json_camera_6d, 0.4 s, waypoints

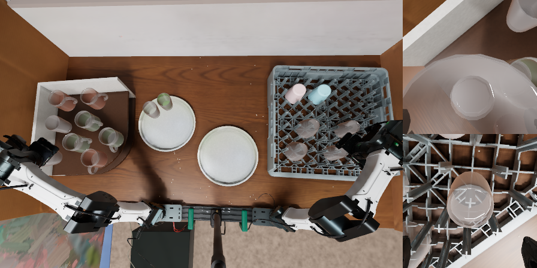R 555 63 843, 17 8 98, 70 69 -18, 81. L -566 80 798, -30 -1 96, 59 -79 17, 83. Camera 1042, -6 -20 -98
{"right": {"position": [0.555, 0.063, 0.843], "rotation": [0.695, -0.717, -0.061, 0.698, 0.693, -0.180], "gripper": 0.081}, "left": {"position": [-0.566, 0.080, 0.798], "rotation": [-0.750, -0.617, -0.239, 0.592, -0.787, 0.175], "gripper": 0.083}}

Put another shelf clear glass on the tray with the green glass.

{"right": {"position": [0.555, 0.064, 0.843], "rotation": [0.695, -0.716, -0.061, 0.698, 0.693, -0.180], "gripper": 0.081}, "left": {"position": [-0.406, -0.001, 0.779], "rotation": [-0.615, -0.746, -0.254, 0.749, -0.654, 0.106], "gripper": 0.072}}
